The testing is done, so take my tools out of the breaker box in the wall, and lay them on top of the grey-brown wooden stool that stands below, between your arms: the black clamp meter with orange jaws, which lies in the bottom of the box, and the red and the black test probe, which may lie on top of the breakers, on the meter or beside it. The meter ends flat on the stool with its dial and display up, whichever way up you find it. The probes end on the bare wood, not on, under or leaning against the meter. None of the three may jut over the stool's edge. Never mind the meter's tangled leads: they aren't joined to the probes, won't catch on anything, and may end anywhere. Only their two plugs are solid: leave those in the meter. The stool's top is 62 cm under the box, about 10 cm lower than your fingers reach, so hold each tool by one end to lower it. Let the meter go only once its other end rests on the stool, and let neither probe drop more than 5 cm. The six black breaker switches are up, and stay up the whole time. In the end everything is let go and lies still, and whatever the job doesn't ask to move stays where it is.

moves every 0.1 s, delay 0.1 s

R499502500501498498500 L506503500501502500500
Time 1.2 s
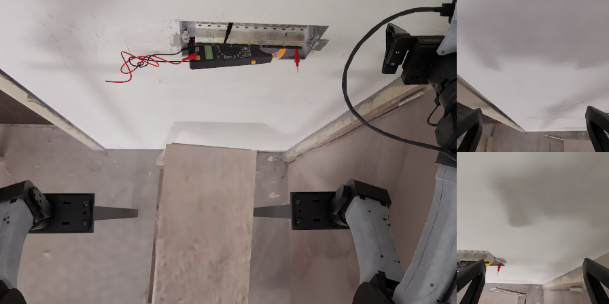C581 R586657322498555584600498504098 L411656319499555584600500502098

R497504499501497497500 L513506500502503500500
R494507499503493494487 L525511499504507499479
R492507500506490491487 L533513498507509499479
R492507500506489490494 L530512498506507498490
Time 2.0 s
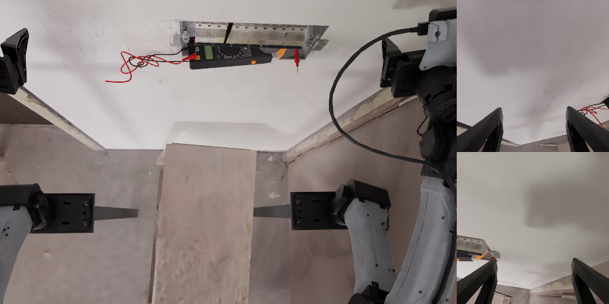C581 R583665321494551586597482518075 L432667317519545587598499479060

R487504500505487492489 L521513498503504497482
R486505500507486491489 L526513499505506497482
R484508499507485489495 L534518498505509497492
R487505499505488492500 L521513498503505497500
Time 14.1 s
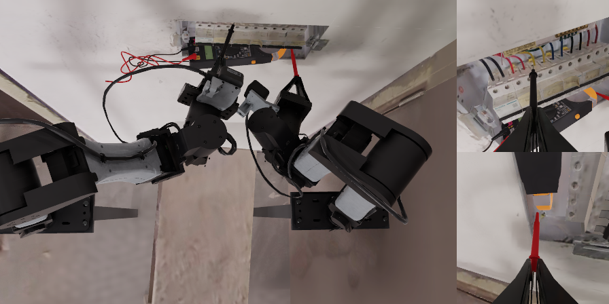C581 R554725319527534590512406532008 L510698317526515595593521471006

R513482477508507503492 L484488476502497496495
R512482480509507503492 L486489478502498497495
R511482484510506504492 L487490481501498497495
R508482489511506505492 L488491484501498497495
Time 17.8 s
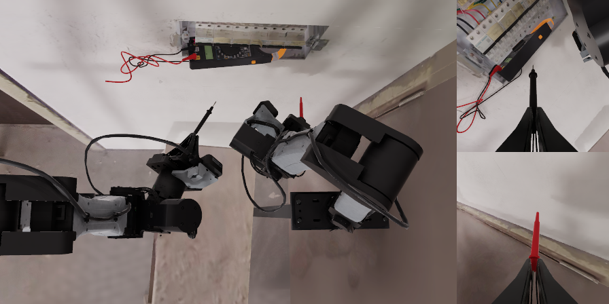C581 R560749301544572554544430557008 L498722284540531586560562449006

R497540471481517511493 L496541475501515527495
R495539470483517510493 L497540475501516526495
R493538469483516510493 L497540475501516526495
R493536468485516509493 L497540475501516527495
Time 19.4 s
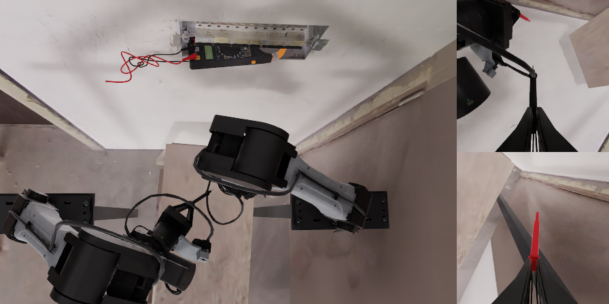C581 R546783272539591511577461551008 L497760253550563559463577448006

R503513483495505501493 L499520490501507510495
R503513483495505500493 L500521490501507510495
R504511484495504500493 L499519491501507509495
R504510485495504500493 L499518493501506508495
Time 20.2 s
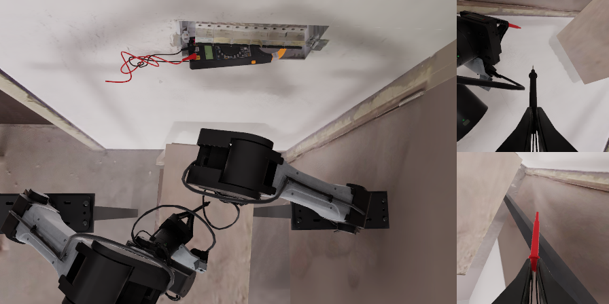C581 R543788268537592509580463548008 L497766248550567555451574454006

R507506490496503499493 L498512497501503506495
R508505491496503499493 L498511499501503505495
R508505492496502499493 L498510499501502505495
R508504492495502499493 L497510499501502505495
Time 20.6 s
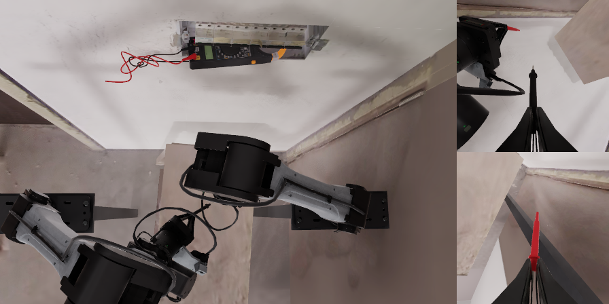C581 R543788268537592509580463547008 L497766248549568554449573455006

R508504492495502499493 L498510499501502504495
R508503493496501499493 L498508500501501503495
R507502495 L499505500
R506500497 L500501499
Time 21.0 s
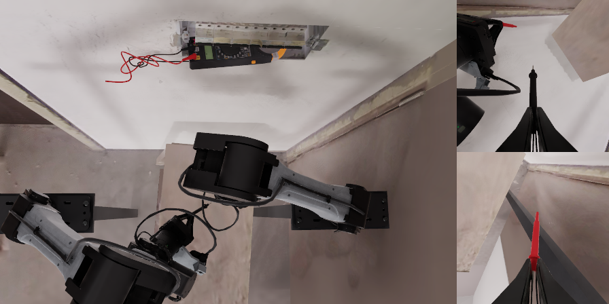C581 R544789266537593505581465547008 L497769248548569554446572456006

R505499499
R503499500
R502499500
hold
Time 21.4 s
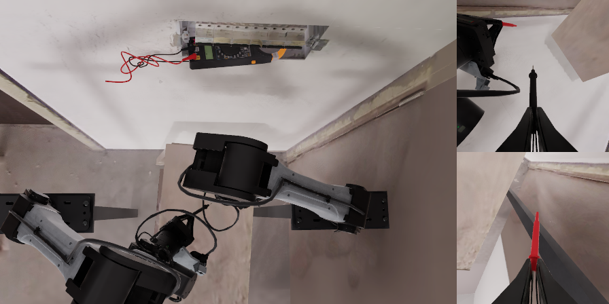C581 R544789265537593504581465548008 L497769247548569554446572456006

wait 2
R497509492500501501493 L500512491500506505495
R494518484 L501524482500511510495
R496517483500502500493 L500524482500511510495
R491519481500504502493 L500526480500513511495
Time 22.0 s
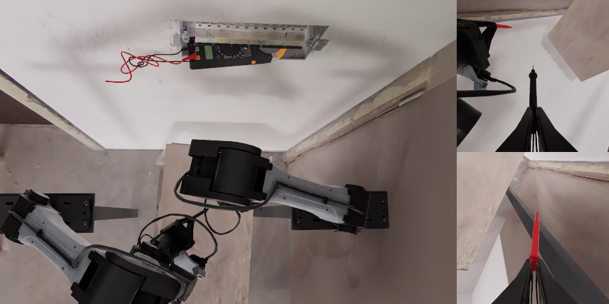C581 R546793262539592504579464549008 L496774244547572551438568461006

R485522480500505504493 L500529478501515512495
R486520482500504503493 L500526480501513511495
R489521480500505503493 L498528479500514512495
R488523478501505504493 L499530478500516513495
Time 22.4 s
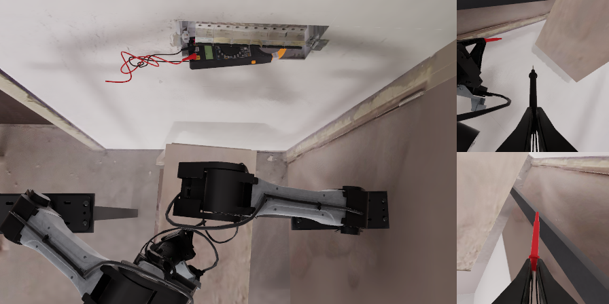C581 R543799257537593504581466547008 L496782237545576546427561471006

R490521480501504503493 L499527480500514511495
R491521479500504503493 L496529479500515512495
R489524478500505504493 L497532477500516512495
R491522480500504503493 L497529480500515511495
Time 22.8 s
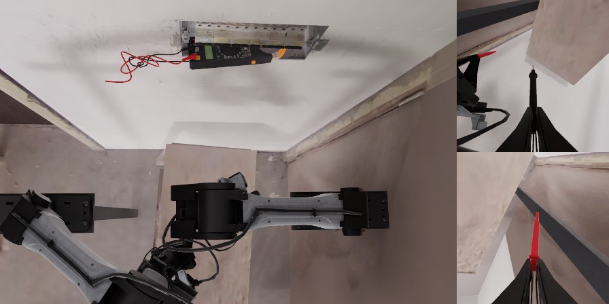C581 R541808250534594504583468546008 L496793230542582539416551485006

R492522478501504503493 L495531480500516512495
R491524477501505504493 L495533479499517512495
R492522479501504504493 L496530480499516511495
R493523478500505504493 L494531480499517511495
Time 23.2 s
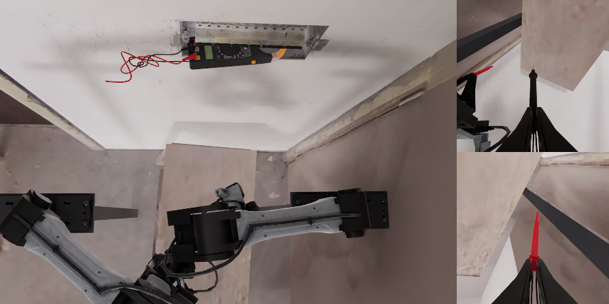C581 R540814244531595505584470546008 L495802224539586533410543496006

R492525477500505504493 L494533478499518511495
R493522479500504503493 L494530480499516510495
R494523477500504504493 L492532480499517511495
R493525476500504505493 L493534479498519511495
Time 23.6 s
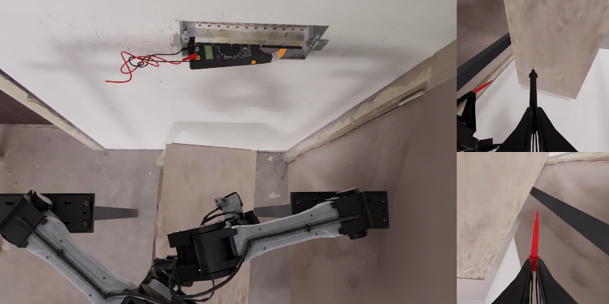C581 R538821239528596505585473544008 L494812218536589527407535511006

R494523478499504504493 L493530481498517510495
R495524477499505504493 L491531481498518511495
R494526475499506505493 L492533478497520511495
R494522477499505504493 L493529481497517509495
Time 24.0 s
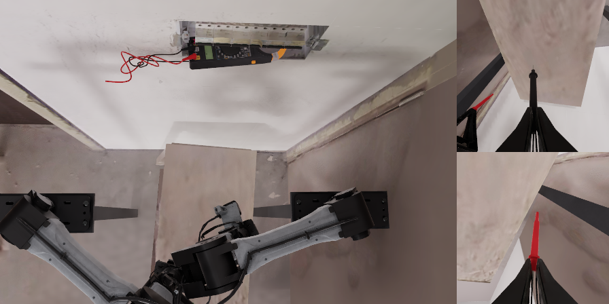C581 R537831231523597504587478543008 L492824212532593519408526528006

R495523477499505504493 L491530481497519509495
R493526474498506505493 L491533479497521509495
R495522477498505505493 L492528483497518508495
R496523476498506504493 L491529482497520509495
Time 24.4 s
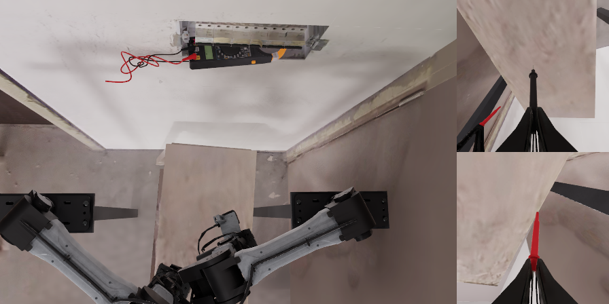C581 R536838225519598502589482542008 L491832207529595513412521542006

R494526473497506505493 L491532480496522509495
R493520477497505504493 L493525483496518507495
R494520475497506504493 L491525482496520507495
R492524472496508505493 L492528480495522507495
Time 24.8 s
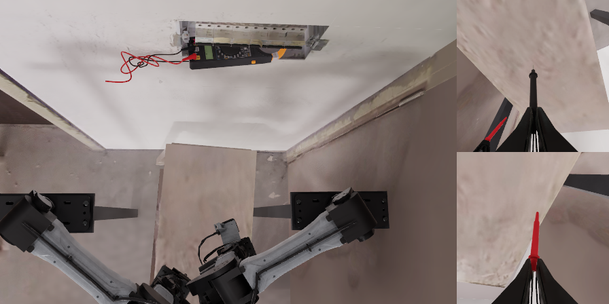C581 R535845220515599500591487539008 L490841202524597506419516556006

R491527467495508506493 L493531477494525506495
R492524470495509505493 L492528480494524506495
R492519475496508504493 L492522484495521506495
R491515478496507503493 L494516486495519505495
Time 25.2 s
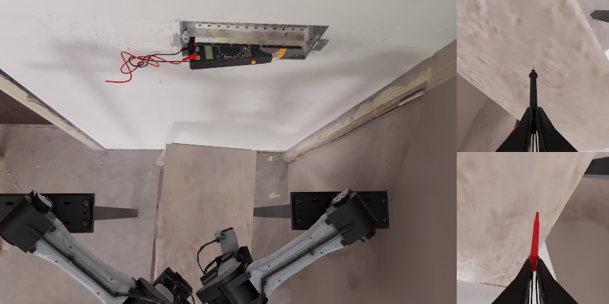C581 R532854211508600495594494534008 L489850197520598497432516571006

R492512480496506503493 L496512486495516504495
R493509482497506503493 L496510489496514503495
R495508485497505502493 L496509491496512503495
R495507486497504502493 L495508493497510503495
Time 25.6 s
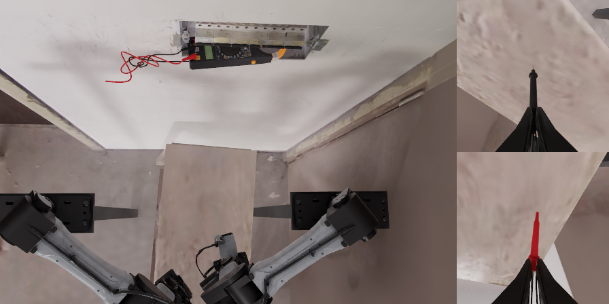C581 R530857207505600492596497529008 L489854193518598491441518579006

R494506488497503502493 L496507495497508503495
R495505487498503502493 L497506495497507502495
R494505486497503502493 L497506495497507502495
R494505486497503502493 L497506495497507502495
